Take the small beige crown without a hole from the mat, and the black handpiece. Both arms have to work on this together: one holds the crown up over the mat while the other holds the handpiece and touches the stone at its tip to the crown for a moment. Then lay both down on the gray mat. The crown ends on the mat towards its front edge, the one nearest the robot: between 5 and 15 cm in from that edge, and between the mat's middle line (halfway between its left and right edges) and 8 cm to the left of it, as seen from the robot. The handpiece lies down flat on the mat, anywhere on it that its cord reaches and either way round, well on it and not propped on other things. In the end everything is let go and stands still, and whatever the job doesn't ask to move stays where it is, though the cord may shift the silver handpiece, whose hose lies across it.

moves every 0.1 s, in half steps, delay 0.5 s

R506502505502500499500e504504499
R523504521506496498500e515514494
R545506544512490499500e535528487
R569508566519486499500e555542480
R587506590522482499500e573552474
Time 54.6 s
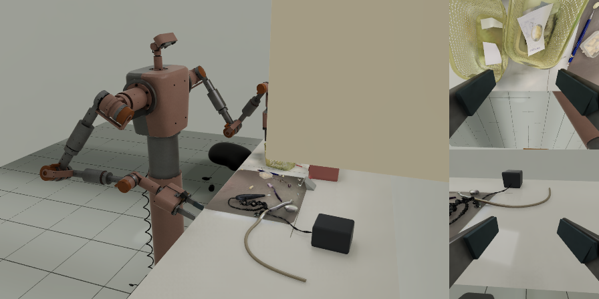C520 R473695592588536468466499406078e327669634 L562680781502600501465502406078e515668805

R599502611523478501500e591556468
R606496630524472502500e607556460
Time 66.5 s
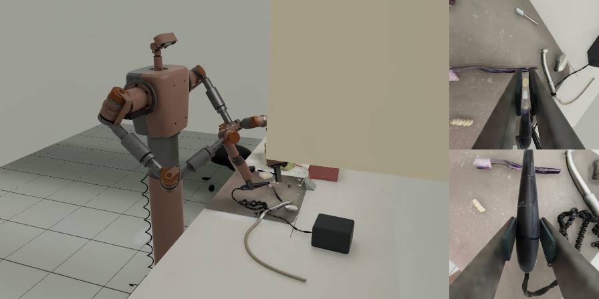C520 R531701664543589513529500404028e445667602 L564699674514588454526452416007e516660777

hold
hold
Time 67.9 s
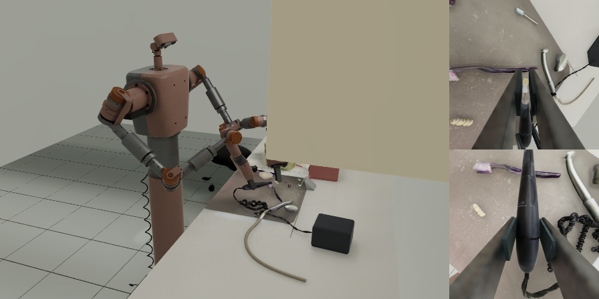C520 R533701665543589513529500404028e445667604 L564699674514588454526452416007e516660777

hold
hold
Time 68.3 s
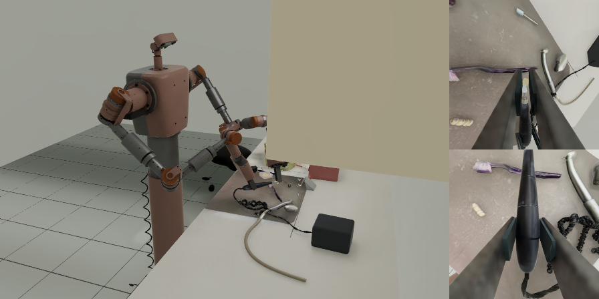C520 R533702665543589514530500405028e445667604 L564699674514588454526452416007e516660777

hold
R500502497
R502504496
R502502496
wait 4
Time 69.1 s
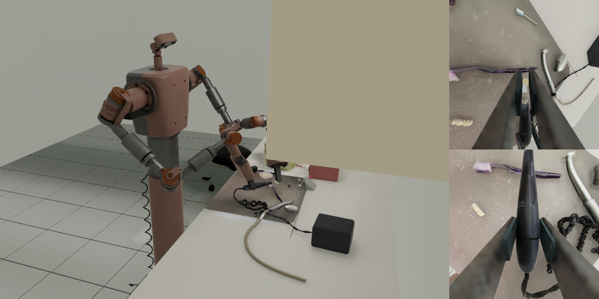C520 R533702665544589514530500405028e445667604 L564699674514588454526452416007e516660777

hold
R490496500
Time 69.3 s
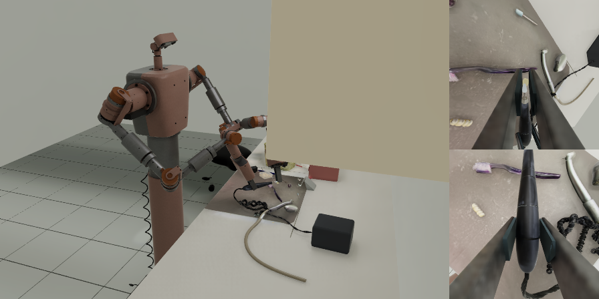C520 R533702665544589514530500405028e445667603 L564699674514588454526452416007e516660777

R483492500
R478496494
R480498490
R482498489
R486498491
R488500494
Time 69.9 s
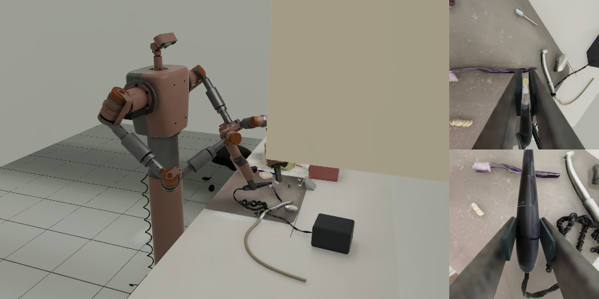C520 R531702664543589513529500404028e444668603 L564699674514588454526452416007e516660777

R493500498
R493498498
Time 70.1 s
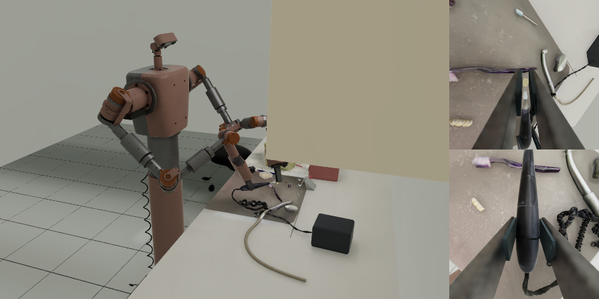C520 R529702663543589513529500404028e443668602 L564699674514588454526452416007e516660777

R492498496
R491500494
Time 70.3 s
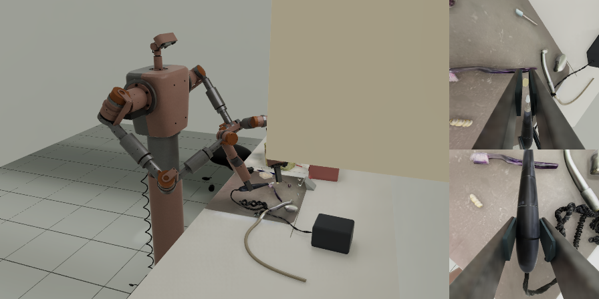C520 R528702662543589513529500404028e441669601 L564699674514588454526452416007e516660777

R488500494
R493498498
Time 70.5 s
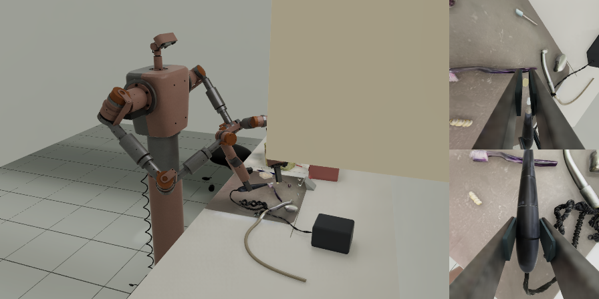C520 R527702661543589513529500404028e441669600 L564699674514588454526452416007e516660777

hold
hold
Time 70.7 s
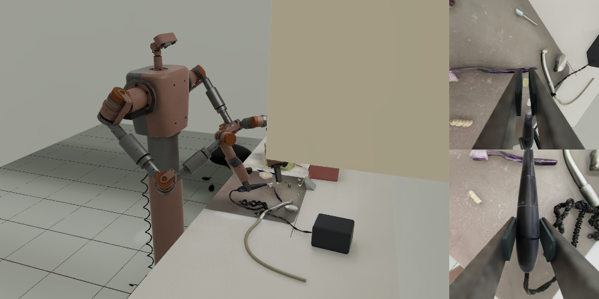C520 R526702661543589513529500404028e440669600 L564699674514588454526452416007e516660777

hold
hold
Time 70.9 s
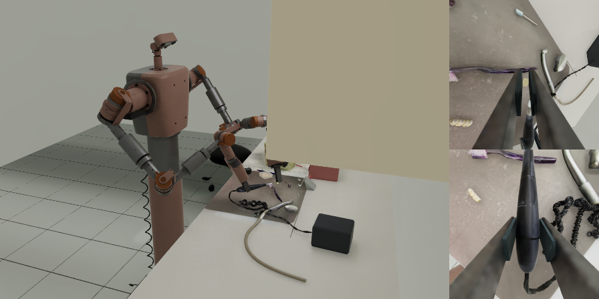C520 R525702660543589513529500404028e439669599 L564699674514588454526452416007e516660777

L486504505504500502494e500502500
L454514519512502506494e498502501
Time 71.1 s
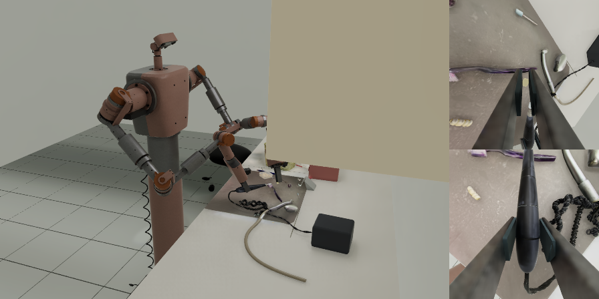C520 R525702660543589513529500404028e439670599 L564699674514588454526452416007e516660777

L415526536524504512494e500504503
L383532554534506515494e500502503
L373532574541508512494e500504503
L376528587544508509494e498504504
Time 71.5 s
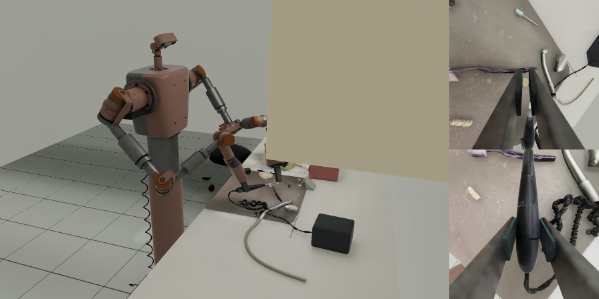C520 R525702660543589513529500404028e439670599 L563699675514588455526453416007e516660777

L394522589542506506494e498504504
L420514577532506503494e498504504
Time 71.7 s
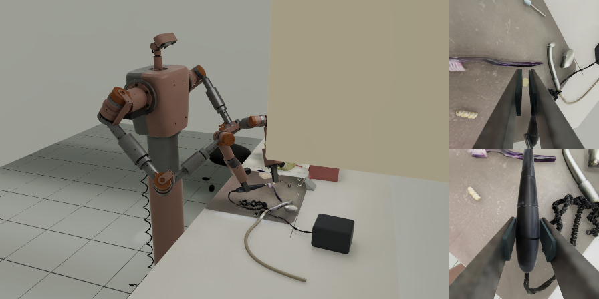C520 R525702660543589513529500404028e439670599 L555702678510592462528461412007e515660777

L453508550520504500494e498504504
L481504521509502498494e498502501
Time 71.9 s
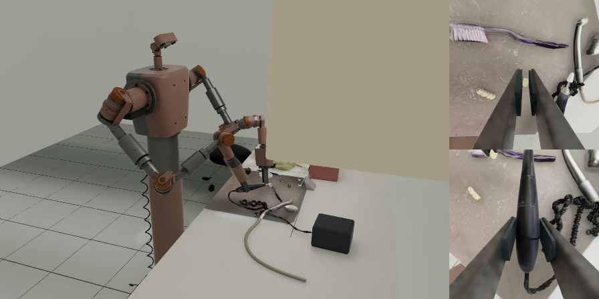C520 R525702660543589513529500404028e439670599 L542705685504597476528476407007e515660777

L495500504
hold
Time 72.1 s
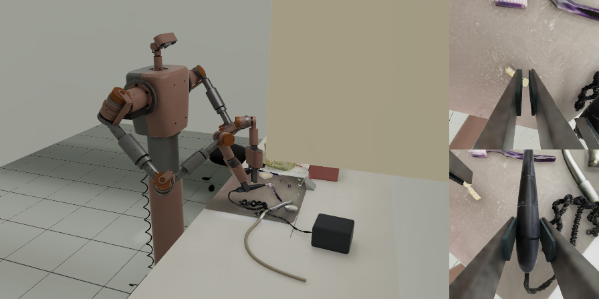C520 R525702660543589513529500404028e439670599 L530708695501600491527491404007e515661777

hold
hold
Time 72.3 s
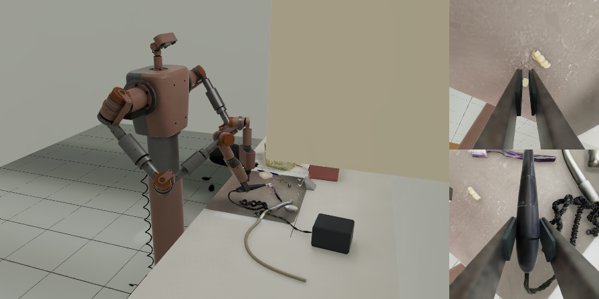C520 R525702660543589513529500404028e439670599 L525708701500600499525499403007e515661778

R500510503500500503490 L500506500
R498520504498500507490 L500512500
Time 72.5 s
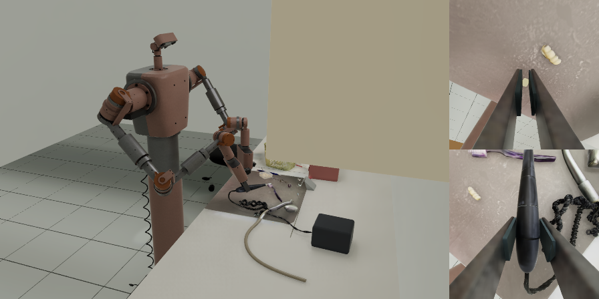C520 R525702660543589513529500404028e439670599 L524709701501600500525500403007e515661778

R498524504498500507490 L500514500
R499524506498500507490 L500514500
R499524506498500507490 L500514500e484514499
R500524507498500507490 L498514501e482514499
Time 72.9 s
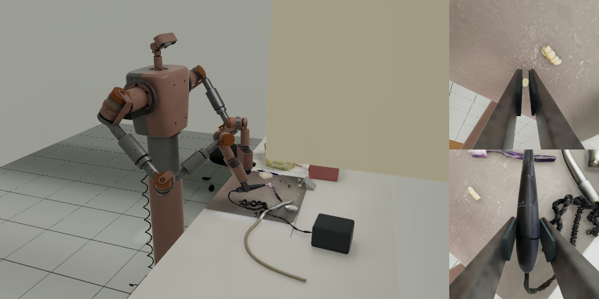C520 R525702660543589513529500404028e439670599 L524709701501600500525500403007e515661778

R500524507498500507490 L497514500
R499524506498500507490 L500514500
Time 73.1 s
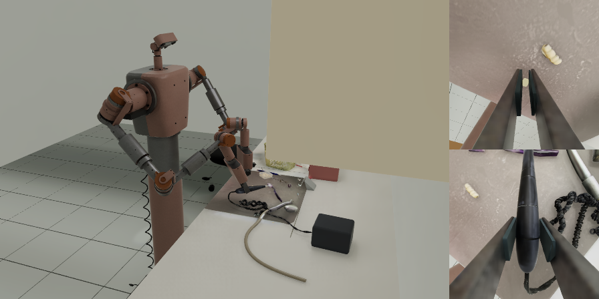C520 R525705660540591512529500404028e440670600 L524710701501600500525500403007e515662778

R498524507498500507490 L500512500
R498524507498500507490 L500508500
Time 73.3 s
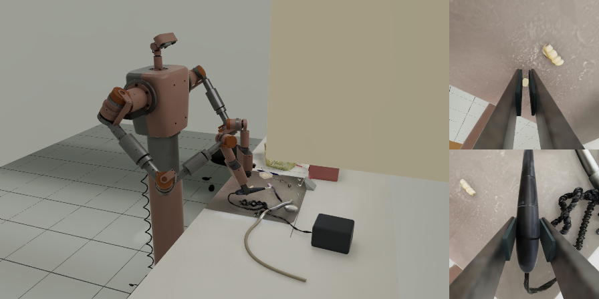C520 R525707661538592512529500404028e440670601 L524711701501600500525500403007e514663778

R500520503 L500506500
R501514502 L500506500
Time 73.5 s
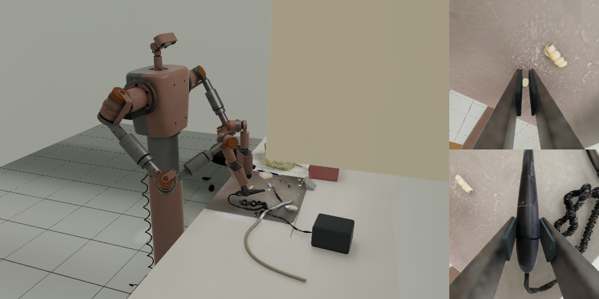C520 R525709661536593511529500404028e441670602 L524713701501600500525500403007e512664778

R500512500 L500506500e488510497
R498510501 L500506500e486510498
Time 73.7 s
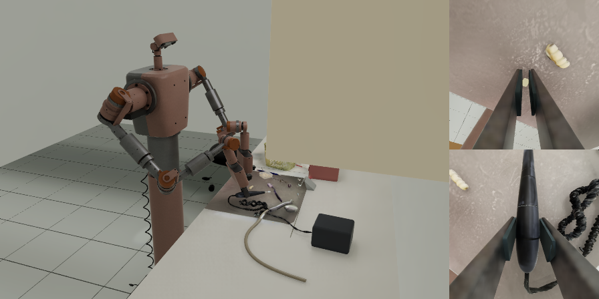C520 R524712662534594510529500404028e442670603 L524714701501600500525500403007e512664778

R498506501 L498506501
hold
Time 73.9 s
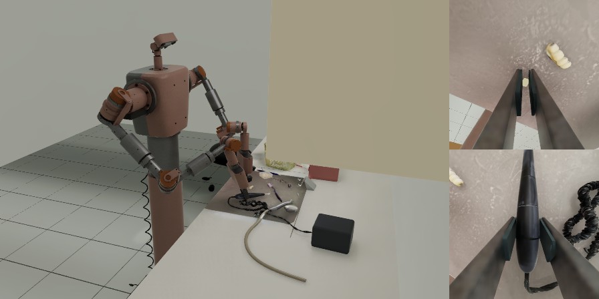C520 R524714662532594510529500404028e442670604 L524714701501600500525500403007e512664778

R499502498500500500521 L498502501500500503520
R499502498501500502521 L500502500500500503520
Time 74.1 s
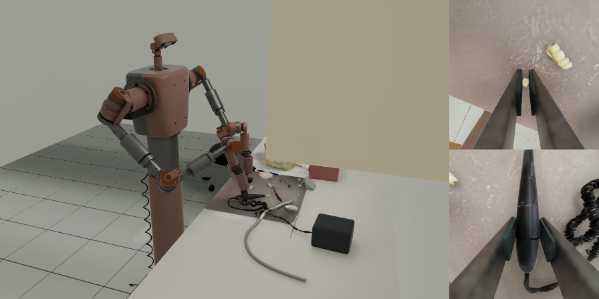C520 R525714662532594509529500404028e442670604 L524715701501600500525500403007e511665778

R500502500500500500514 L500502500500500500509
hold
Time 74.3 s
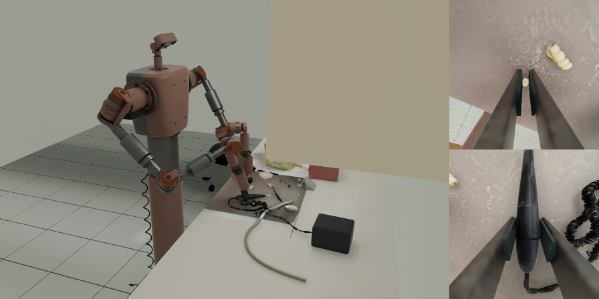C520 R525715663533594510529500404028e442670604 L524715701501600500525500403007e510666778

hold
hold
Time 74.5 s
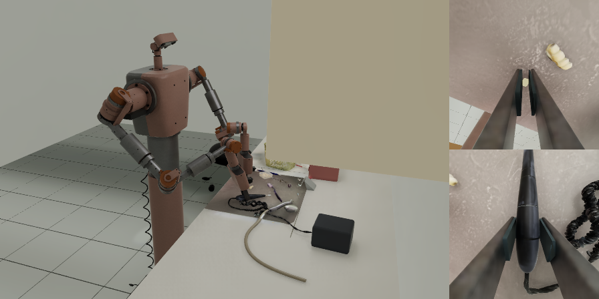C520 R525715663533594510529500404034e442670604 L524715701501600500525500403017e510666778

R500492500 L500492500
R500484500 L500484500
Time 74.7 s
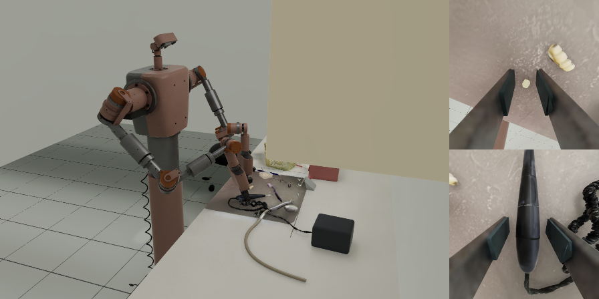C520 R525715663533594510529500404048e442670604 L524716701501600500525500403026e510666778

R500476500 L500478500
R502472499 L500474500
R502472499 L499472498
R501472502 L500470497
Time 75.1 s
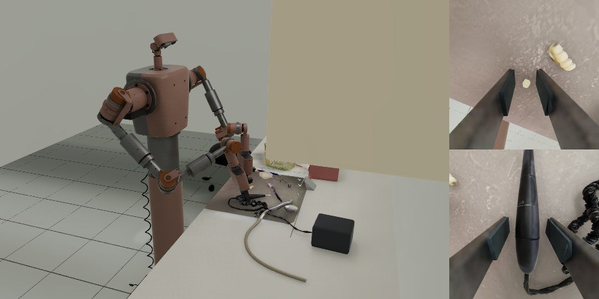C520 R525715662532594510529500404048e442670604 L524716701501600500525500403026e510666778

R501472502 L502472499
R501472502 L502472499
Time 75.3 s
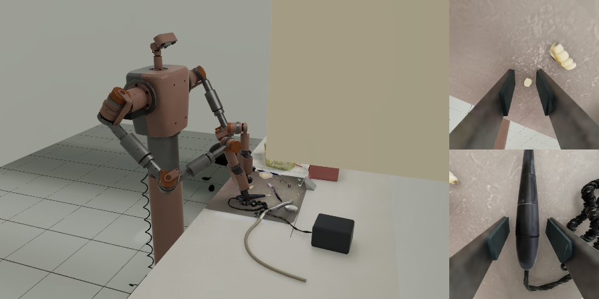C520 R525713662532594509529500404048e442669604 L524714702500600501525501403026e510666778

R501472502 L500472500
R500472500 L499472498
